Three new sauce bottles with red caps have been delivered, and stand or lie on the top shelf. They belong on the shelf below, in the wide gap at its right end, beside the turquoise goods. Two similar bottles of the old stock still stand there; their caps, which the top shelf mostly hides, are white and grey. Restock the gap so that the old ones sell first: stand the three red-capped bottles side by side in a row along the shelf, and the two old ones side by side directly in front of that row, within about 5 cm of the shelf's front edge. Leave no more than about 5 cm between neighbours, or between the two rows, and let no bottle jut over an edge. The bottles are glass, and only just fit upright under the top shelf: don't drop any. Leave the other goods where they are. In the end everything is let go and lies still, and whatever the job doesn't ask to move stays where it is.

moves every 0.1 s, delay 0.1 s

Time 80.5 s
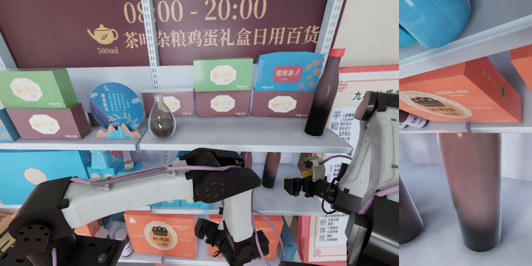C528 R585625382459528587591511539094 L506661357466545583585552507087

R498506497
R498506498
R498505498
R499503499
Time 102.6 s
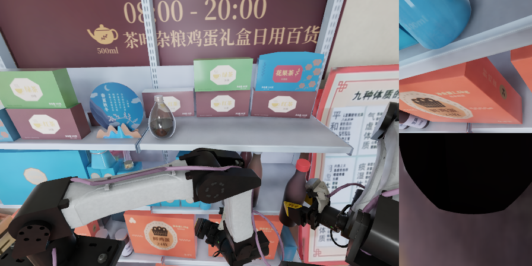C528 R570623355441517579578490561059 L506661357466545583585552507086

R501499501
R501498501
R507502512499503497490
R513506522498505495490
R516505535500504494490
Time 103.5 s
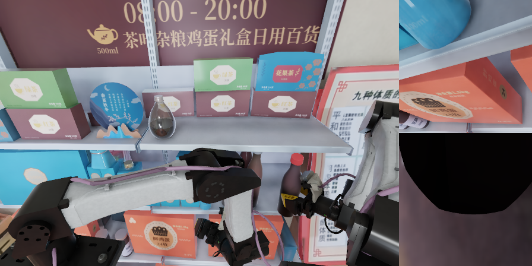C528 R572624367439517577575484564059 L506661357466545583585552507086

R507515510502502497490
R506524502496505500490
R505527499493507502490
R506517505492507503490
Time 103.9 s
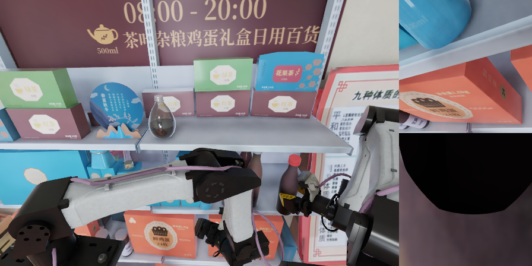C528 R572629368438517576575486564059 L506661357466545583585552507086

R509509512492508503490
R510502516493508503490
R510501517492508503490
R509497519493508502490
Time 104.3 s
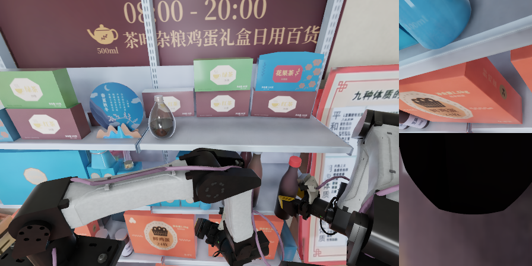C528 R572630368438518577577495563059 L506661357466545583585552507086

R510493522494509501490
R513488527497509499490
R517483531500509497490
R518484538502510496490
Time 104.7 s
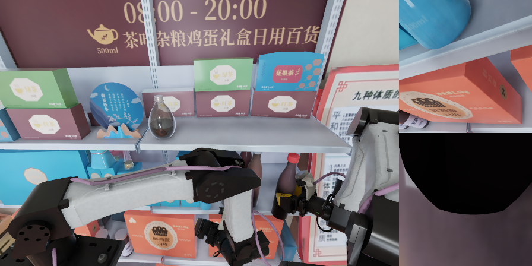C528 R570630371439521577579503561059 L506661357466545583585552507086

R520485546503511495490
R518487557503512495490
R517487564503513495490
R514485568505514495490
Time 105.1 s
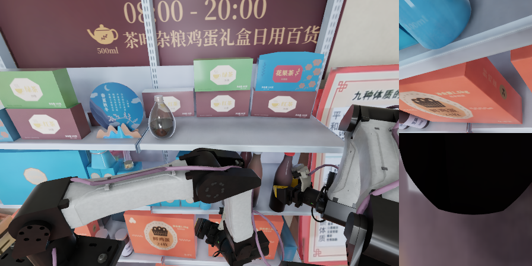C528 R571629382442522578581504559059 L506661357466545583585552507086

R512483569506515495490
R511483563507515495490
R510485557508514496490
R510484547509512495490
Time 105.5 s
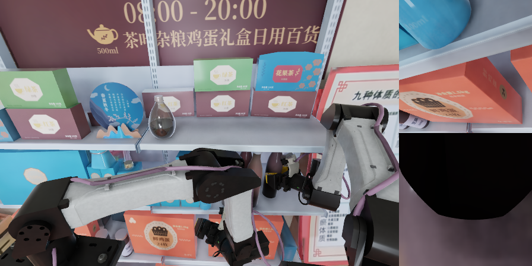C528 R568628397446522581583503555059 L506661357466545583585552507086

R510483541511510495490
R512483530510509495490
R514484524511508494490
R514494516506509495490
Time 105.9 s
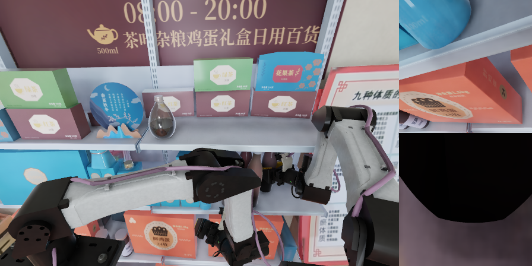C528 R566628402446521582584503555059 L506661357466545583585552507086

R513504511503509496490
R509512504499507499490
R504518499495505500490
R505515501496505500490
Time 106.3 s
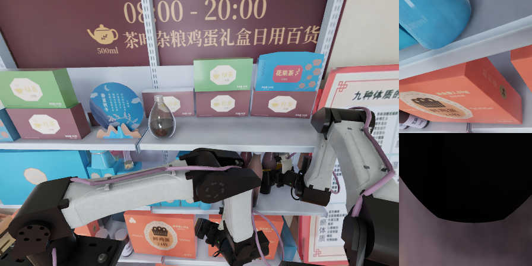C528 R566630401446522581584504555059 L506661357466545583585552507086

R505514501496505500490
R505514502496505500490
R505514502496505500490
R506514502496505500490
R506514502496505500490
R506514501496505500490
R506514501496505500490
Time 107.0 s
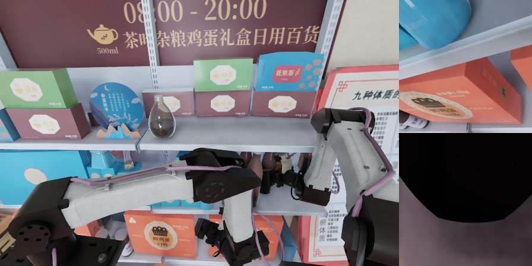C528 R566630401445521581583503555059 L506661357466545583585552507086

R504508501498504500490
R503502502500502500490
R502502501
R503502501
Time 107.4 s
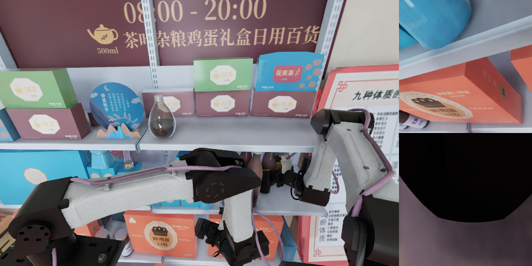C528 R566630402445521581583503556059 L506661357466545583585552507086

R503502501
R503502501
R503502501
R503502501
R503502501
R502502501
R502502501
R502502500
R501502500
R501502500
R501502500
R501502500
hold
hold
R501502500
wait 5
R499496501501499499490
R497490502503498499490
R498490500503498499527
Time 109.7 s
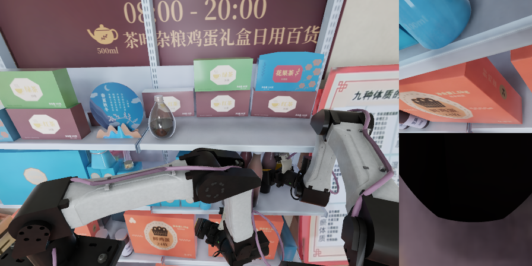C528 R566630402445520581583503555059 L506661357466545583585552507086

R499490498503498499527
R501491494503498499524
R501490490504496500500
R508488480504496499500
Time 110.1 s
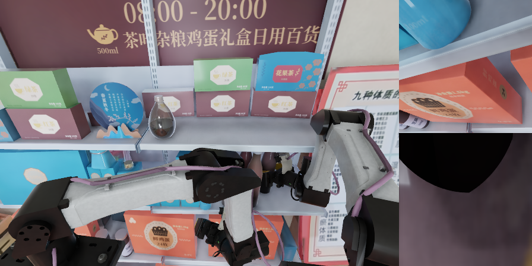C528 R566632401447522582585504553086 L506661357466545583585552507086

R516486470505495499500
R516487454505495498500
R512484447508493497500
R503480438509491496500
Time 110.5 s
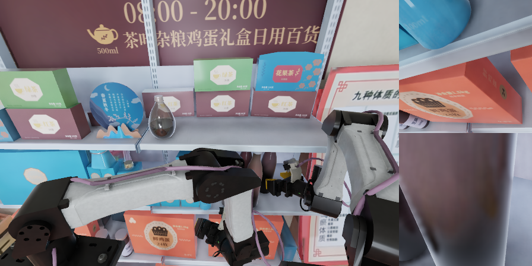C528 R574636387451527583587510548086 L506661357466545583585552507086

R498477434510489496500
R495474439511489496500
R494471449513489496500
R494470467515489495500
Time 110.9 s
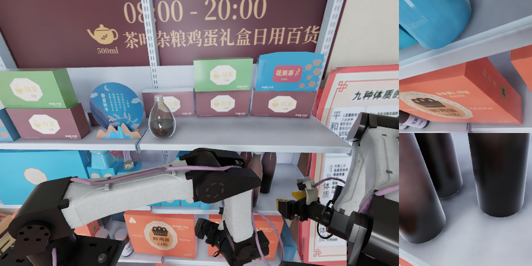C528 R574637364451530582587514547086 L506661357466545583585552507086

R494470478515490495500
R495472489514491496500
R495473497513491497500
R497475502512492497500
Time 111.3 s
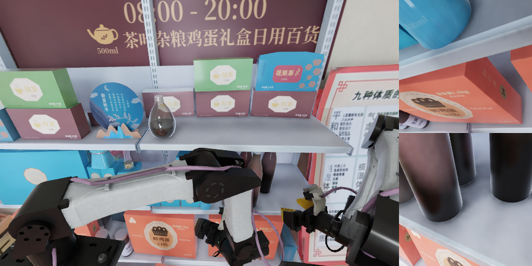C528 R574636358450528582586510550086 L506661357466545583585552507086

R497475503511492497500
R498476503511493498500
R498476503510493499500
R498479503509494499500
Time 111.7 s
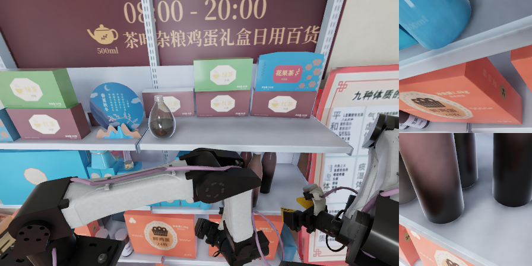C528 R574634359448526581585507552086 L506661357466545583585552507086

R498484501507495500500
R497491500504496500500
R497496498
R499499499
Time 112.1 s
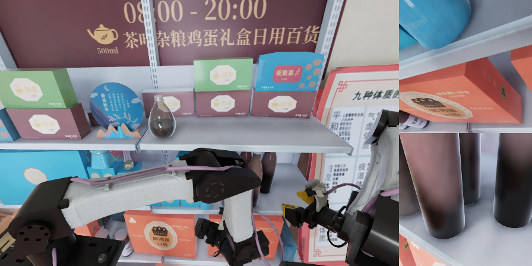C528 R573630359445521581583502556086 L506661357466545583585552507086

hold
R500503500
R500503500
R501502500
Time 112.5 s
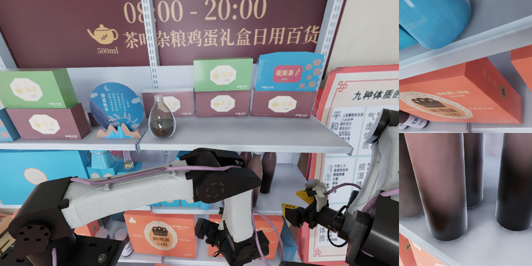C528 R573629359444521580582502557086 L506661357466545583585552507086

hold
hold
hold
hold
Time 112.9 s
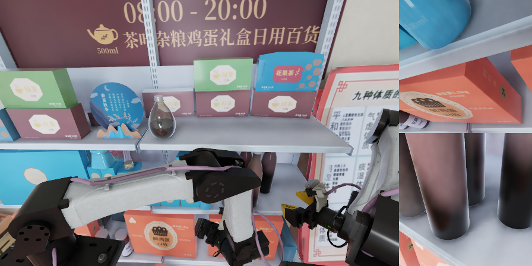C528 R573630359444521580582504557086 L506661357466545583585552507086

R501500501
hold
hold
hold
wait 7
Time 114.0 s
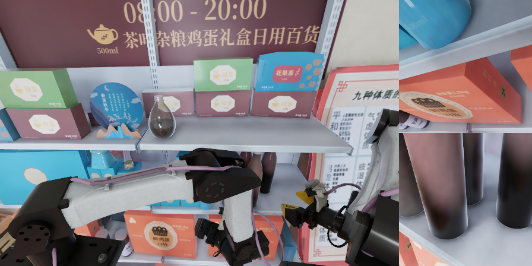C528 R573630359444522580582503556086 L506661357466545583585552507086

hold
hold
hold
hold
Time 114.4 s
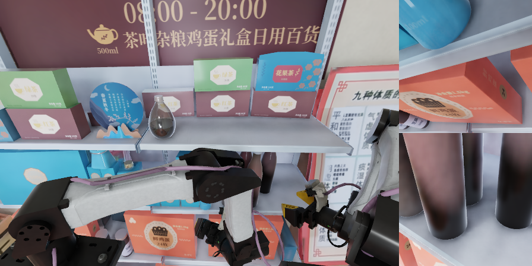C528 R573630359444522580582503556086 L506661357466545583585552507086

hold
hold
hold
hold
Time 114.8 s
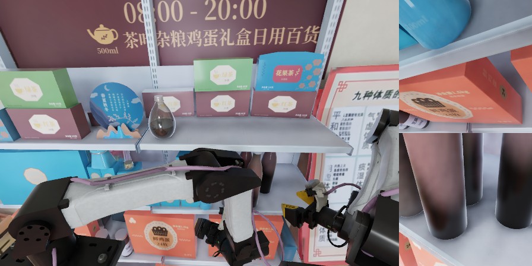C528 R573630359444522580582503556086 L506661357466545583585552507086

done
